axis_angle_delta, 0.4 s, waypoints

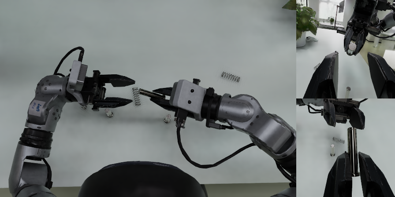R 237 -10 190, 28 87 -40, 96 -25 12, 12. L 246 47 196, -7 -97 21, -99 10 14, 37. Camera 99 7 718, 24 0 -97, 0 -100 0

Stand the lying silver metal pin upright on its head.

right position: 0.0 0.0 0.0; gripper: 0.0
left position: -0.3 -2.8 0.4; rotation: -0.94 0.15 -0.31 1.1; gripper: 3.6
